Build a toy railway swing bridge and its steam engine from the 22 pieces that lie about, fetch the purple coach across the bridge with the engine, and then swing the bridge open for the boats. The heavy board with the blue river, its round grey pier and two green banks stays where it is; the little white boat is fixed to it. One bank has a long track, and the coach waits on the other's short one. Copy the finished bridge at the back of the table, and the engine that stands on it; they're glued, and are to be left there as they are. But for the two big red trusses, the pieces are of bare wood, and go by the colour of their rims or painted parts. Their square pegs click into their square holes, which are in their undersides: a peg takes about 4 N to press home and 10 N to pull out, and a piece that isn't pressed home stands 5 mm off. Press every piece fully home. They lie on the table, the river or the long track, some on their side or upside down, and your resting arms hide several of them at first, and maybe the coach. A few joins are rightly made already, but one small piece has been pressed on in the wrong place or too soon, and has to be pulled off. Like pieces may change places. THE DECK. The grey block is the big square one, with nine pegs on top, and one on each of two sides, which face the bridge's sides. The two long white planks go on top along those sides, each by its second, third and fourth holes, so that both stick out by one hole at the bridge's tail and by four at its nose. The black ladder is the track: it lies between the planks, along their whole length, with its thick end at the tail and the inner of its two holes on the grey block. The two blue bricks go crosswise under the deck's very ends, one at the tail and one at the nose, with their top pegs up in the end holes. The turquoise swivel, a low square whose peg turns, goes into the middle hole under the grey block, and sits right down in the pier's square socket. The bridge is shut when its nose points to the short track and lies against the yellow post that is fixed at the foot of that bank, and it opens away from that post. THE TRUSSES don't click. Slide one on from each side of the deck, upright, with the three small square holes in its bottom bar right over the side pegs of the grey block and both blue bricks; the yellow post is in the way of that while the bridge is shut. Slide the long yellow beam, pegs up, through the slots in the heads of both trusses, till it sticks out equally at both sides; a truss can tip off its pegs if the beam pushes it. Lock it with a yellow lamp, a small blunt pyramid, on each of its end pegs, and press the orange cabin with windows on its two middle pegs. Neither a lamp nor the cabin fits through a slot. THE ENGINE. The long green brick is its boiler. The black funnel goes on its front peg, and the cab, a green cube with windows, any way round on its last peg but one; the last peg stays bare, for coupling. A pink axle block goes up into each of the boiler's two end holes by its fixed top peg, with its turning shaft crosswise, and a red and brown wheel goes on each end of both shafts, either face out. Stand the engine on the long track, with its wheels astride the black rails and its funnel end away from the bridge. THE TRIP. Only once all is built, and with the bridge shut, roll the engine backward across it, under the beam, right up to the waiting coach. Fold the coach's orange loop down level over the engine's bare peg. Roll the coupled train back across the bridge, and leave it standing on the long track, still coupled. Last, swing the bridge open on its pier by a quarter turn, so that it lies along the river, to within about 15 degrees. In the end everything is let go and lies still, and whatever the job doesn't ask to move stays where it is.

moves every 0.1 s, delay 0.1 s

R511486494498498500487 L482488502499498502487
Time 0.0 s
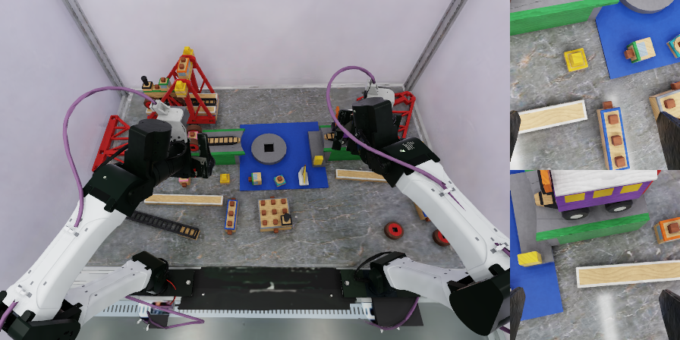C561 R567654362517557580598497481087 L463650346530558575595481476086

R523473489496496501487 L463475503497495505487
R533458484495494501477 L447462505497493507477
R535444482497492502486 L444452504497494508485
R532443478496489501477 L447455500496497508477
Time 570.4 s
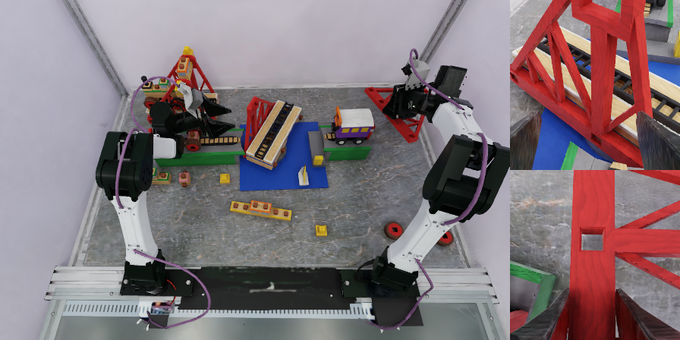C561 R605675405470557576595510530028 L482669395597491524524501403060

R497456466496513496490
R497457465496513496490
R497458464496514496490
R498457464497514495490
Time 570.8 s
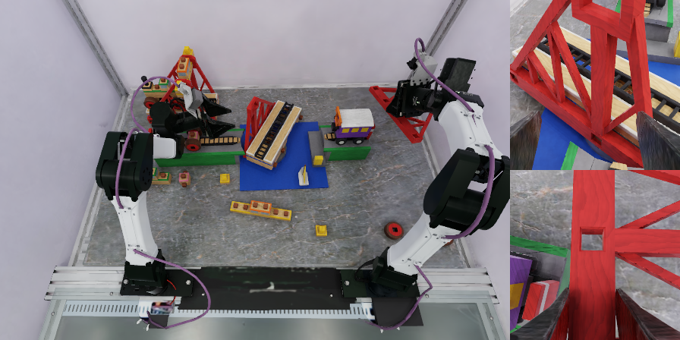C561 R602665398476561575597511522028 L482669395597491524524501403060

R499456464497515495490
R499455464498516494490
R499455464498517494490
R499453463499518494490
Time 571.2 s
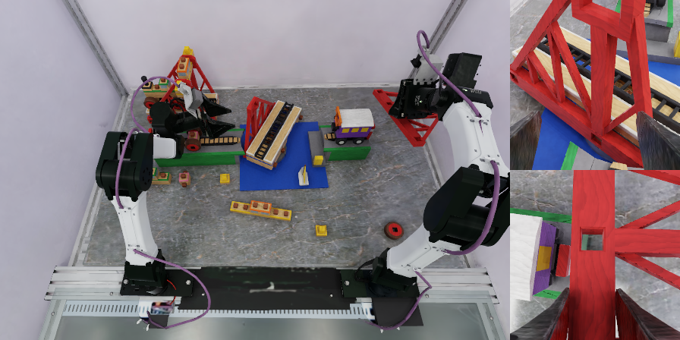C561 R600658389483566573598512513028 L482669395597491524524501403060

R500454462500520493490
R501456460500521493490
R501462457500524492490
R502467455501526492490
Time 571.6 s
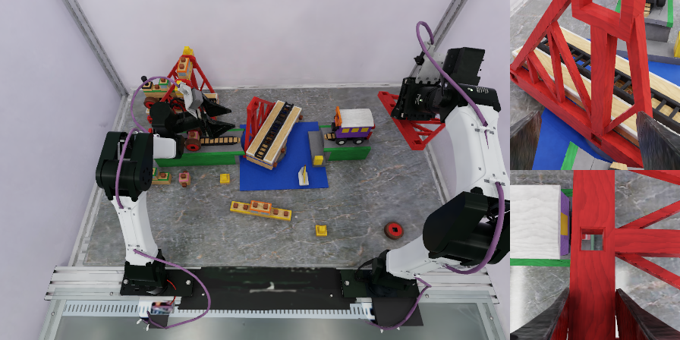C561 R596650379493570571599511500028 L482669395597491524524501403060

R503479455502529491490
R504491454502531491490
R507510458502532491490
R510520464502532491490
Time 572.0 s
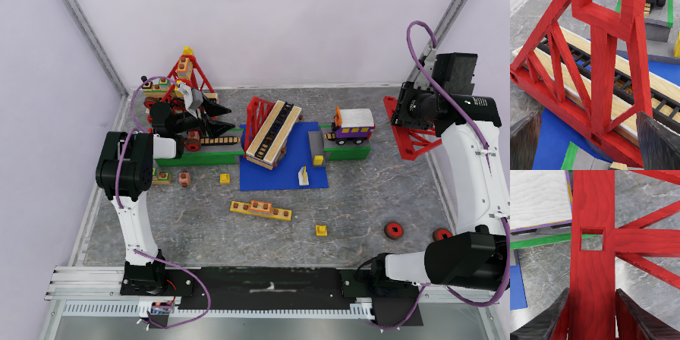C561 R591646368508570570598507482028 L482669395597491524524501403060

R514525473505531490490
R516522483509529490490
R517519490513527489490
R517517495515525489490
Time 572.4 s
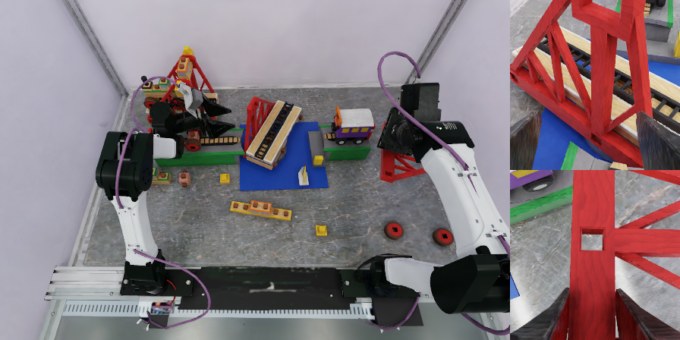C561 R589659359524574563593501463028 L482669395597491524524501403060

R517516498516524489490
R516516500516522490490
R516516502516521490490
R516516502517520490490
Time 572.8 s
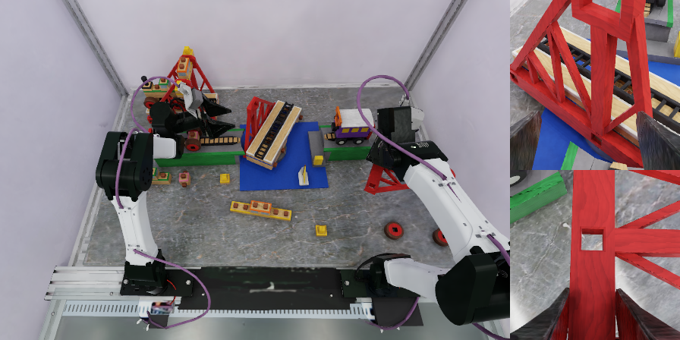C561 R588672357536571561587498451028 L482669395597491524524501403060

R516517503517519490490
R516518504516518490490
R516519506515518490490
R515521508514517490490
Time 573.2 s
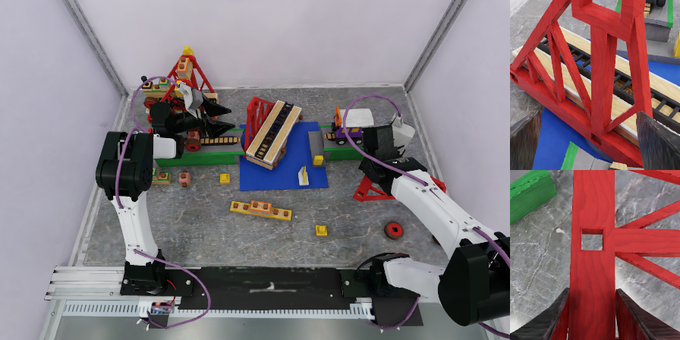C561 R588683356544565562582499443028 L482669395597491524524501403060

R515522507514516490490
R515521507514515490490
R515508506513513491490
R515503507513512491490
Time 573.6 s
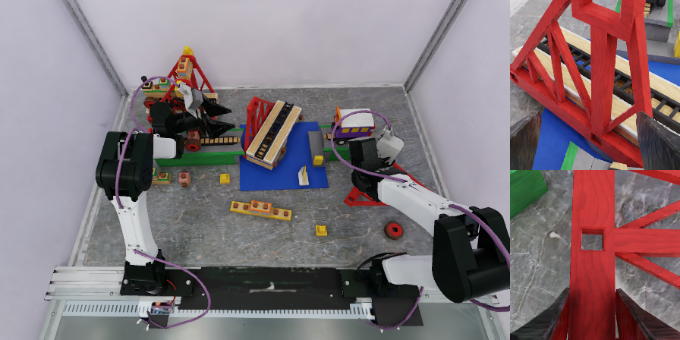C561 R588695358550562560578498437028 L482669395597491524524501403060

R515500506513511492490
R515503503512511491490
R515503499509510491490
R514499499508510491490
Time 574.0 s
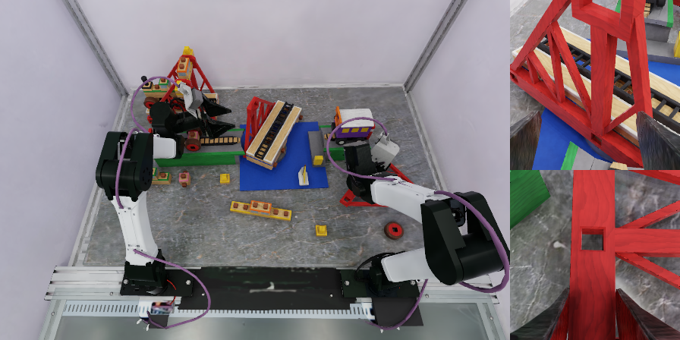C561 R588701360553559562576501435028 L482669395597491524524501403060

R514496499508509492490
R515496498508509492490
R516497496507508492490
R516498495506508491490
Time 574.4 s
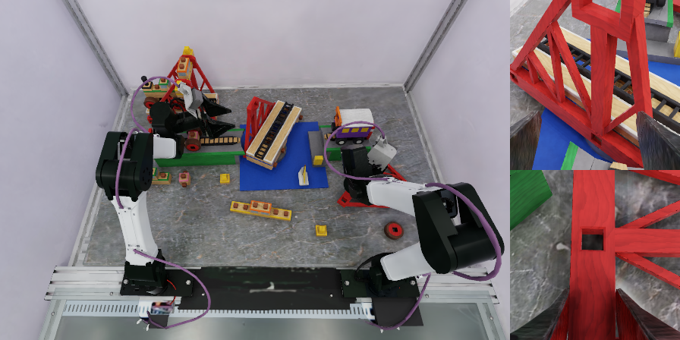C561 R588704361553557562575502434028 L482669395597491524524501403060

R516497495505508491490
R515496494505508491490
R514495493504507492490
R513494492503507493490
